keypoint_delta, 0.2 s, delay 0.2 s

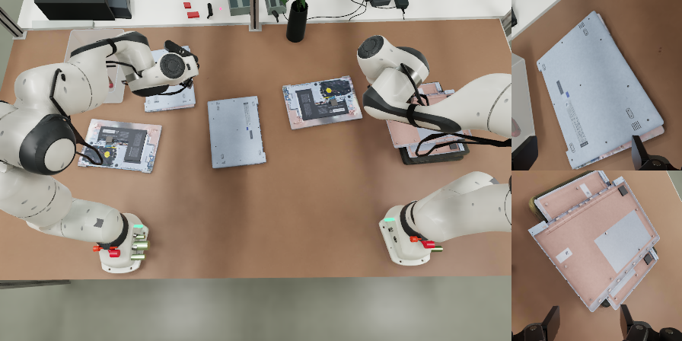R 477 950 541, 56 83 1, 74 -49 -46, 62. L -337 1022 709, -29 85 44, 86 43 -27, 89. Camera 1221, -1 95 31, 100 1 0

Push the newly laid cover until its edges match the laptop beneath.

R500500500503498498497502502 L434437529548492486531552451
